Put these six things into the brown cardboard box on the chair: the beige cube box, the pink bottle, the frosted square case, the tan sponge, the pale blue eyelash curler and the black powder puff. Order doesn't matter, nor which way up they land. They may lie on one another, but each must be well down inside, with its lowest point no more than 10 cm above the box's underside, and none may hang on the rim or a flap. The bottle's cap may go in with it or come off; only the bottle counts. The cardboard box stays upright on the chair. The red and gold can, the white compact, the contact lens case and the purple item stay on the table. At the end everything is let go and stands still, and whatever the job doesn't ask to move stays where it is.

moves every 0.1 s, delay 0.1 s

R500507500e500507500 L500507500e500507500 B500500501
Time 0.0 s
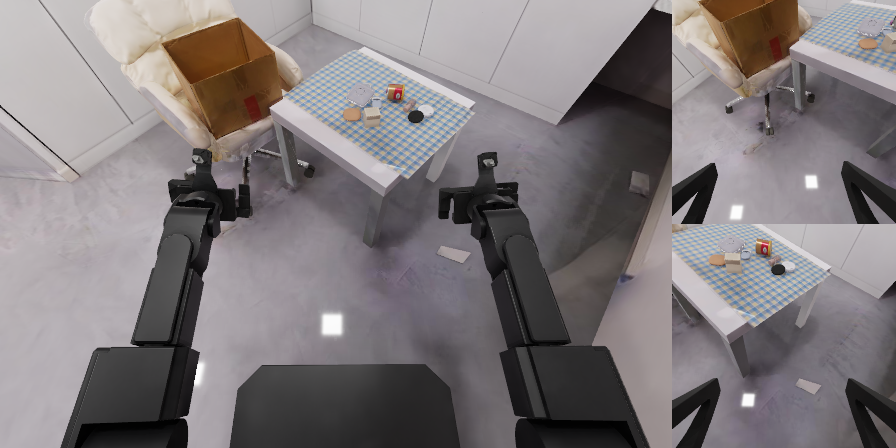C560 R568634353507554584599486501099e575608236 L434631353491553584599514502099e429607235

R501513500e500514500 L501514500e501514500
R500520500e500521500 L501521500e501521500
R500526500e500527500 L501527499e501527500
R500531500e500531500 L501532500e501531500
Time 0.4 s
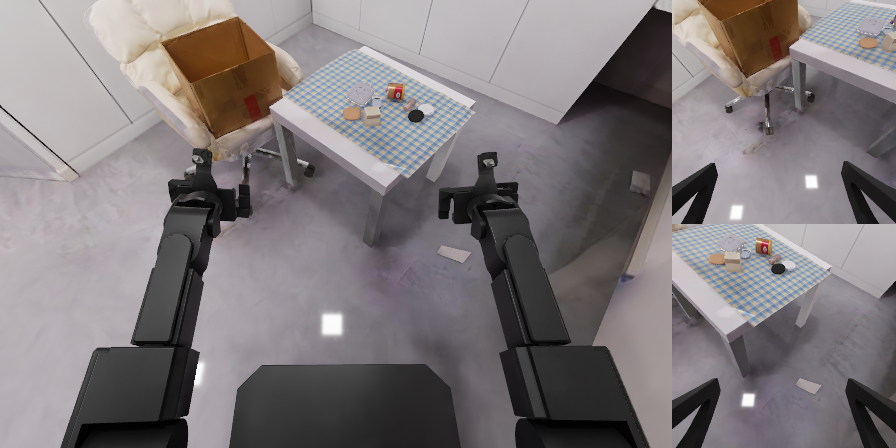C560 R569634349508554584599486500099e575608232 L435632351492553585599514500099e429608233

R500535500e500535500 L501536499e501535499
R500538500e500539500 L500540499e501539500
R501543499e500543500 L499543498e500543500
R500543499e501547500 L499544498e500547500
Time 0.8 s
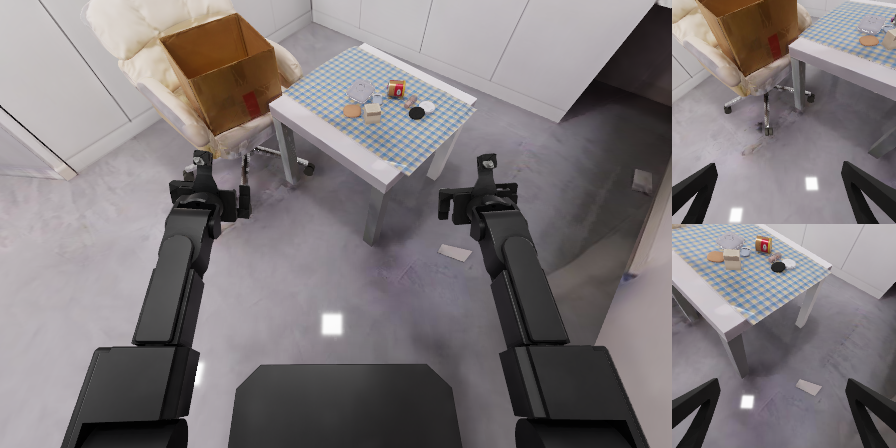C559 R571632356507553584599485501099e579605238 L437630356491552585599514502099e433604237

R499543499e501551500 L500544498e500551500
R499542499e501555500 L502544498e500555500
R499542499e501559500 L504544498e499559500
R499542499e502562500 L504544499e499562500
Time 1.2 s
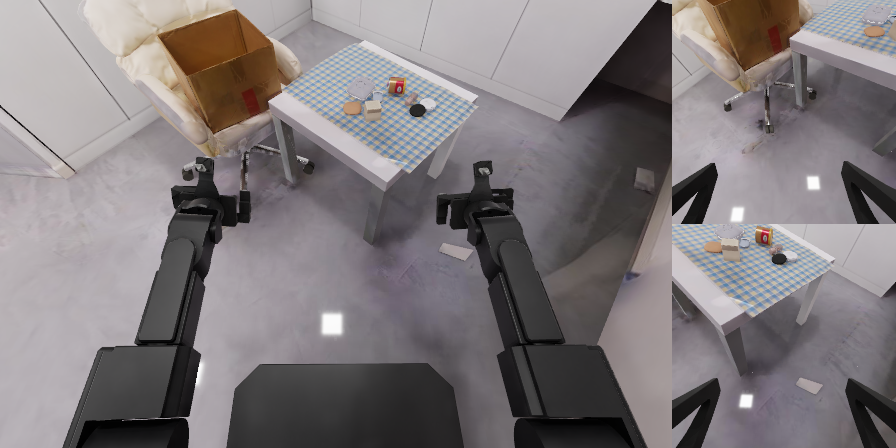C560 R568636353506553584599485502099e575605236 L433634352490552585599515502099e430605234

R499542500e503566500 L503544499e497566500
R498535500e504563500 L503536499e497563500
R498527500e505560500 L503527500e496560500
R499521502e506557500 L503522501e495558500
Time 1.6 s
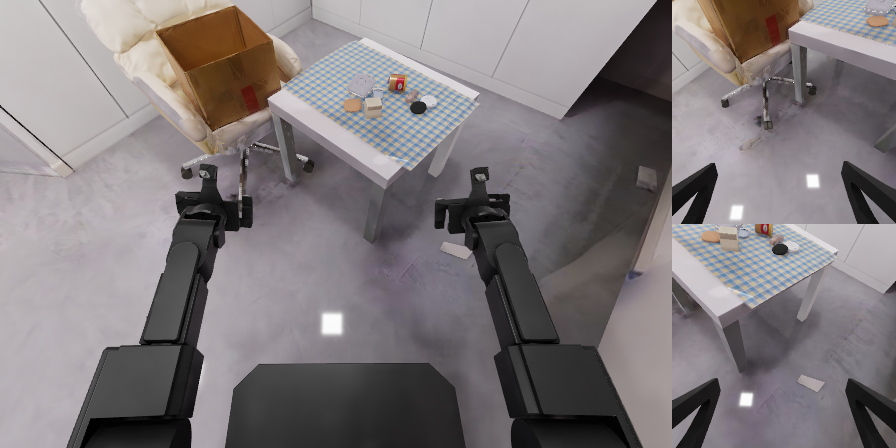C560 R570643346508554583599485501099e575608229 L435641347492553584599514501099e431608229

R498519502e506555500 L503520502e495556500
R498518503e506553500 L503518502e495554500
R498518503e506551500 L503518502e495552500
R499518502e506549500 L502518502e496550500
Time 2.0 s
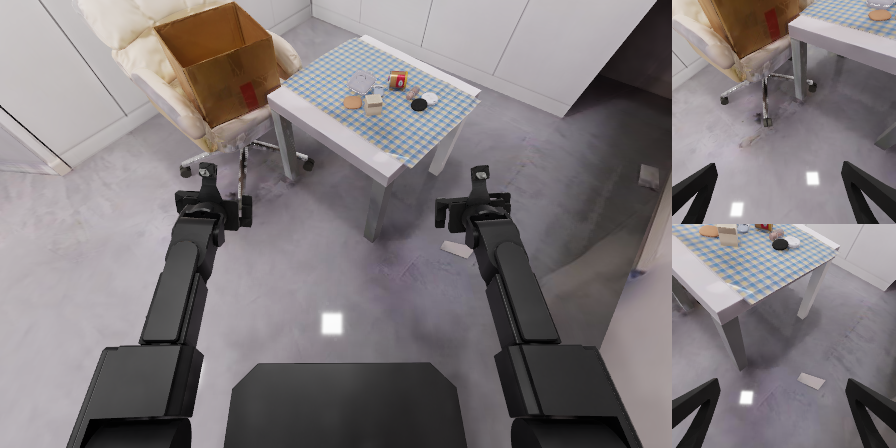C560 R568643351507555583599485501099e574609234 L433640350491554584599515502099e430608233

R499517502e505548500 L502518501e495548500
R499517502e505546500 L502518501e496546500
R499517502e505544500 L501518501e496544500
R499518502e505542500 L501520501e496542500
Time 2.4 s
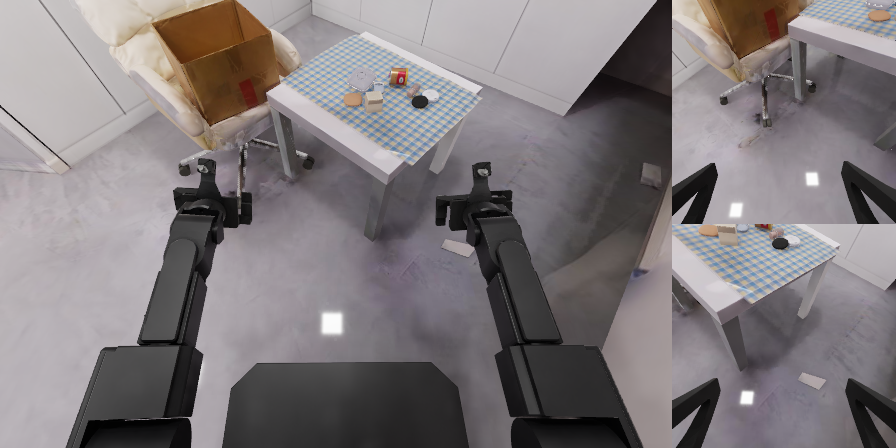C560 R571639349507555583599485501099e578607232 L437636348491554584599514502099e434607230

R500518502e505540500 L501520501e496540500
R500518501e505538500 L502519501e497538500
R500517501e505536500 L502519501e497536500
R500518501e505534500 L501518501e497534500
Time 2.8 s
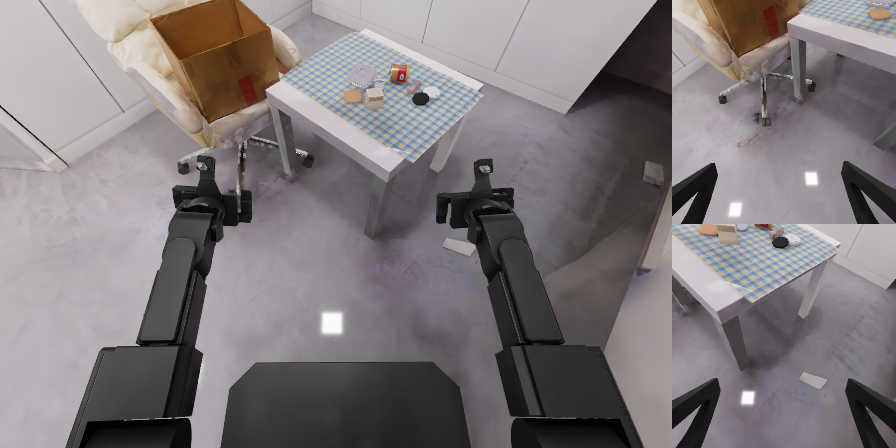C560 R574639348508555583599486499099e579610230 L440637349492554584599514500099e435609231

R500519501e505532500 L501519500e497532500
R500519501e504530500 L500518501e497530500
R500518501e503528500 L499519500e497528500
R501518501e503526500 L498519500e497526500
